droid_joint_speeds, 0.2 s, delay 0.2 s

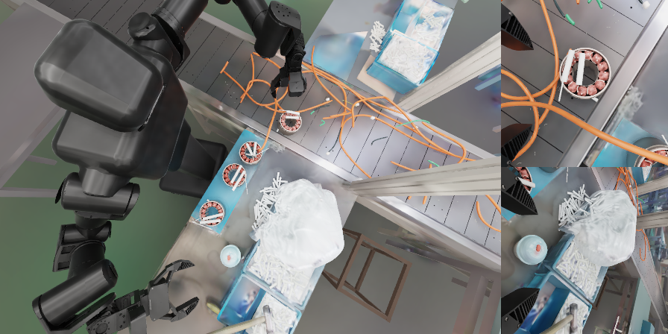R joints 35 -25 -78 -151 -28 70 70, 267 -440 231, 77 31 -56, 38 -92 0, 94. L joints 76 110 78 -121 21 62 -66, 436 317 129, 9 -9 -99, -97 -24 -6, 94. Camera 371 -159 825, -4 18 -98, 98 21 0

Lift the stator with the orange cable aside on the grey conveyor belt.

[0.00, 0.00, 0.00, 0.00, 0.00, 0.00, 0.00, 0.00, 0.15, 0.42, -0.03, 0.15, -0.14, 0.01, -0.08, 0.00]
